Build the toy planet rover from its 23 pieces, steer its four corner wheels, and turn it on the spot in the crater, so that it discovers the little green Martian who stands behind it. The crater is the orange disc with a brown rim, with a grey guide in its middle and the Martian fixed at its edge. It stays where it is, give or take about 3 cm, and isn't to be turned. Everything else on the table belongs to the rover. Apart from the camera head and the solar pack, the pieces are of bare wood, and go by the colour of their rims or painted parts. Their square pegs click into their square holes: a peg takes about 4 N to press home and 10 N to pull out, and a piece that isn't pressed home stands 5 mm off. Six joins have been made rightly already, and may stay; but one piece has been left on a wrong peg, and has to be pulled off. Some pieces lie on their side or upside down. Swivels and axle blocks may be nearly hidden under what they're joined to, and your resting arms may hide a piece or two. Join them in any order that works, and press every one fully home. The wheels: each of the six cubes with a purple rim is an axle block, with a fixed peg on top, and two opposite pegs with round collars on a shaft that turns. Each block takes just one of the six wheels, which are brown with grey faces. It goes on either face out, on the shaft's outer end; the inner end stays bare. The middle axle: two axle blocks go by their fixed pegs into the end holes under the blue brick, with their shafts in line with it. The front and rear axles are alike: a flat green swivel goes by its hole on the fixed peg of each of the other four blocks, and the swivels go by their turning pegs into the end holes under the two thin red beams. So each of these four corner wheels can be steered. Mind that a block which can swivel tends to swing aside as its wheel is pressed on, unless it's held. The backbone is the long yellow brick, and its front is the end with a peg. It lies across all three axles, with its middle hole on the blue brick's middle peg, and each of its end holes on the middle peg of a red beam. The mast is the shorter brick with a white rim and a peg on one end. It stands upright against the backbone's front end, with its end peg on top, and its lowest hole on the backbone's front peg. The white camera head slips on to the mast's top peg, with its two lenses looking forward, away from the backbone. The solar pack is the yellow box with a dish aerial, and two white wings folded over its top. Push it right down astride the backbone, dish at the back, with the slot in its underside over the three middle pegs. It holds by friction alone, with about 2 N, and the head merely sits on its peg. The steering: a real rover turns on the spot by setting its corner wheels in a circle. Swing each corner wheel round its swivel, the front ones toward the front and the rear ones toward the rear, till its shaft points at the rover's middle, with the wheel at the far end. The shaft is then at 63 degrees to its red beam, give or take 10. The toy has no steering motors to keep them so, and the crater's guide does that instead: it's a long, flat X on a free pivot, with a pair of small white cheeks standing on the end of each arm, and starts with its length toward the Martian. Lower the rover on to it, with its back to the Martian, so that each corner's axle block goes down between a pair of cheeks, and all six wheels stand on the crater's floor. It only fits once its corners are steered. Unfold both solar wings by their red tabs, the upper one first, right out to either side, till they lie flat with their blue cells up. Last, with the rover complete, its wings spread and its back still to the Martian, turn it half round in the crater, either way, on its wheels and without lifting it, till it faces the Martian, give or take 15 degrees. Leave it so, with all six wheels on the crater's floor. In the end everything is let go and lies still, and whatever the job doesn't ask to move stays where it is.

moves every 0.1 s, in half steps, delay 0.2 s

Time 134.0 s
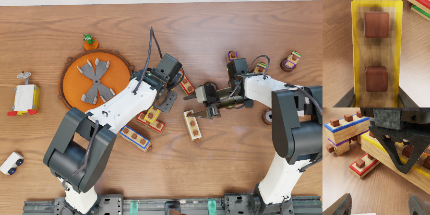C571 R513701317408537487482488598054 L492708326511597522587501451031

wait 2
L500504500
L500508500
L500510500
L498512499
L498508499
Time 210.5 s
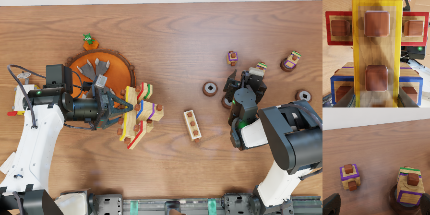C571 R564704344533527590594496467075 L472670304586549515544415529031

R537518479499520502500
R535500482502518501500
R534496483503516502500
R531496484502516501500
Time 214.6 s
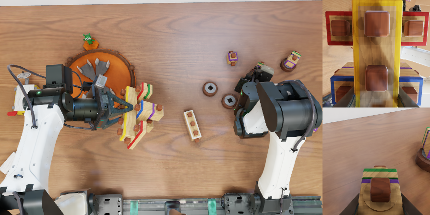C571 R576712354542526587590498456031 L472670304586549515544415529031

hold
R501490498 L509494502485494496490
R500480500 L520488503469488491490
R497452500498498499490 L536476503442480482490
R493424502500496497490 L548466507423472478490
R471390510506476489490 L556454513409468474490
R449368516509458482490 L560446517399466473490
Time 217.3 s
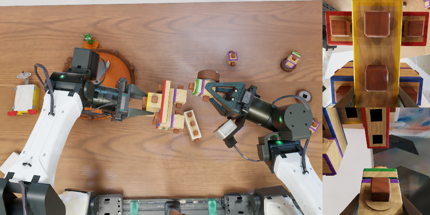C571 R517642310408489537507401486031 L488658303594535496510484598031

R492492488508498499490
R493492489
R493492489
R493492489
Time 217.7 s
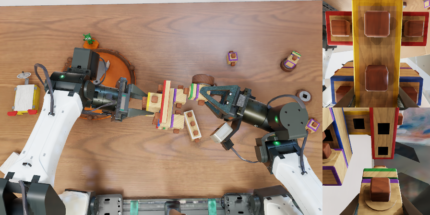C571 R516642309407489535505402483031 L488658303594535496510484598031

R496494492
R500496497
hold
hold
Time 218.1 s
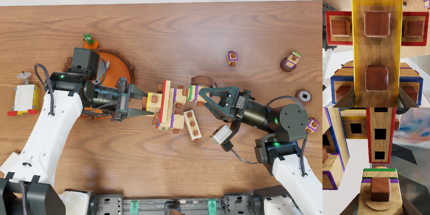C571 R515641308407488534505402481031 L488658303594535496510484598031

hold
R489500504496500502490
R479500507492498501490
R473500509492498501490
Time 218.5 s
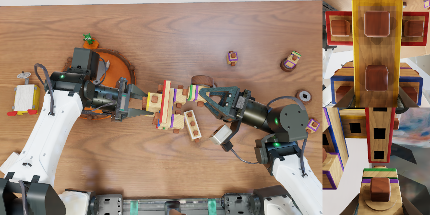C571 R515641307407488534506402481031 L488658303594535496510484598031

R472494513
R482486514
R492484514
R498484512
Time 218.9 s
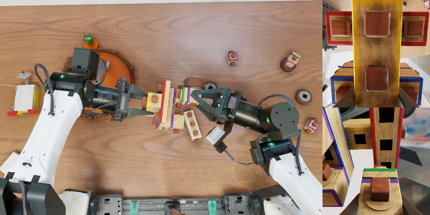C571 R510643307406490533506401487031 L488658303594535496510484598031

R498486509
R498486509
R498484509
R498488506
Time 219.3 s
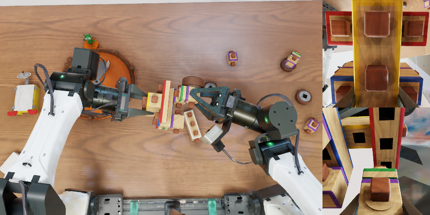C571 R510643308407490534506401486031 L488658303594535496510484598031

R499494502
hold
hold
hold
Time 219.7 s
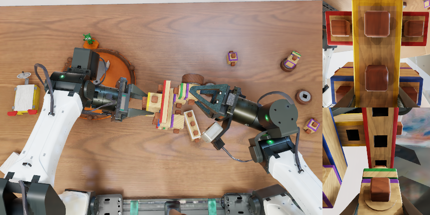C571 R510641309406489534506401485031 L488658303594535496510484598031

R497498500
R494496501
R490496503
R490496503
R495500503
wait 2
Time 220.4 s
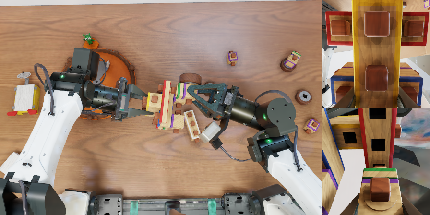C571 R508640309406489533506401485031 L488658303594535496510484598031

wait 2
R499502502
R497502500
R494500501
R493500502
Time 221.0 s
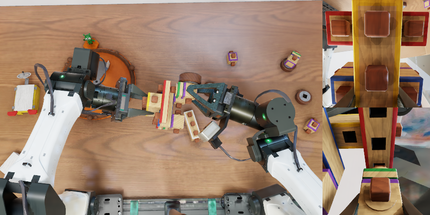C571 R508641309406489534506401485031 L488658303594535496510484598031

R493498502
R494500501
hold
hold
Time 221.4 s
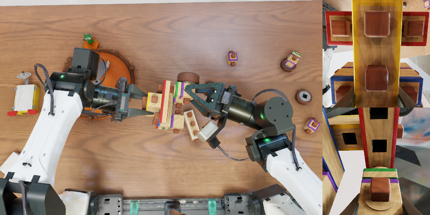C571 R507641309406489534506401485031 L488658303594535496510484598031

hold
hold
R496500499 L502502501
R491498498500498497490 L503502500
R489498494 L505504497499502502490
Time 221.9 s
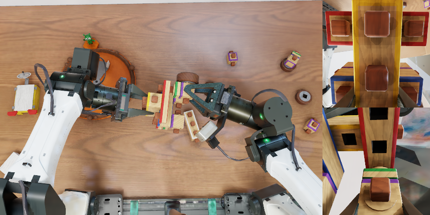C571 R507641309407489534506401485031 L488658303594535496510484598031

R487498490502494497490 L507504495
R484498485502492497490 L508506493503504502490
R481496482501488498490 L509506492502506504490
R479496478503488500490 L510508490502506504490
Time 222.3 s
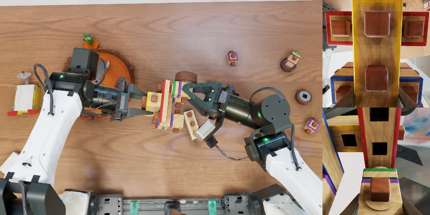C571 R506641310407491534504401486031 L488658303594535496509485598031

R479496478503488500490 L512508492503506502490
R483498479503488500490 L512508492503506502490
R483498479503488500490 L510508490502506504490
R483498479503488500490 L510508490502506504490
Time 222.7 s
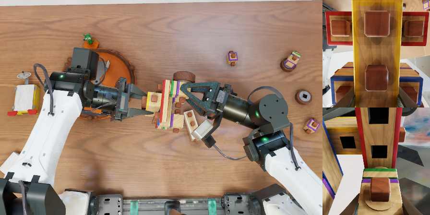C571 R505640310407491535504401486031 L488658303594535496510485598031

R483498479503488500490 L510508490502506504490
R485498478503486500490 L510508490502506504490
R485498478503486500490 L510508490502506504490
R485498478503486500490 L510508490502506504490
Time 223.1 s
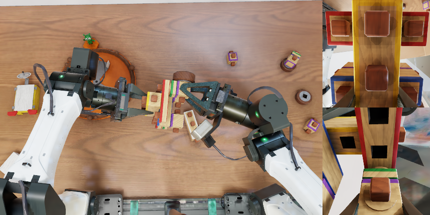C571 R505640310407491535504401486031 L488658303594535497509485598031

R485498478503486500490 L512508492502506504490
R490498484501490498490 L508506493502504501490
R496500489500494500490 L504504495
R502500494500498500490 L500502497500502500490
R506500499500500500490 L498500503500500500490
R506500499
R505500497
R504500495
R504500495
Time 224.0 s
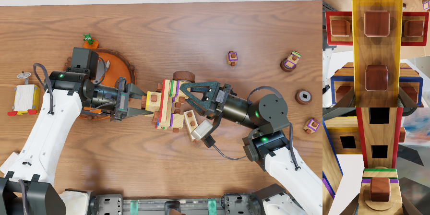C571 R505640310407491535504401486031 L488658303594535496510485598031

R504500495
R504500495
R504500495
R502500497
R502500497
